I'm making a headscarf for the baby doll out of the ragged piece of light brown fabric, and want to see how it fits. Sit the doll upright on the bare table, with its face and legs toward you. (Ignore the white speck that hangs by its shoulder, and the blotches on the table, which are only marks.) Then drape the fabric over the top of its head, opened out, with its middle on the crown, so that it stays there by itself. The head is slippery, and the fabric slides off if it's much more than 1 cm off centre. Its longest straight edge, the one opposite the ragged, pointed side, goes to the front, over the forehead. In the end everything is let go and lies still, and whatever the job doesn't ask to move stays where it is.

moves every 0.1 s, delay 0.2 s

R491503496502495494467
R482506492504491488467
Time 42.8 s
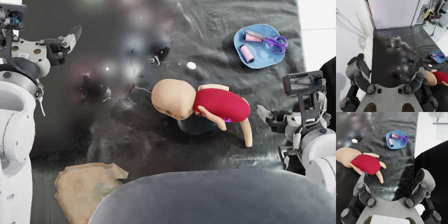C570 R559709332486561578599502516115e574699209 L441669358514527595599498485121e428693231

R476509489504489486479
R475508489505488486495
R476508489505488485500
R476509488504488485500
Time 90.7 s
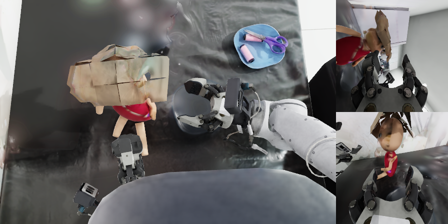C570 R502715334403489520519509598079e592670268 L476694308481463591503407463060e428694204

hold
hold
hold
hold
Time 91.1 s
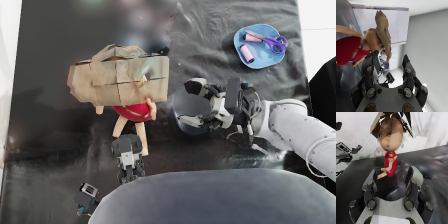C570 R502715334403489520519509598079e592670268 L476694308481463591503407463060e428694204

hold
hold
hold
hold
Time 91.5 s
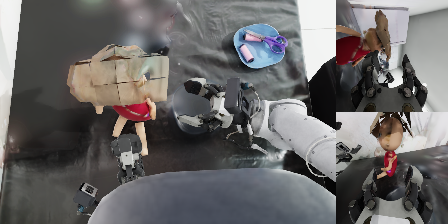C570 R502715334403489520519509598079e592670268 L476694308481463591503407463060e428694204

done
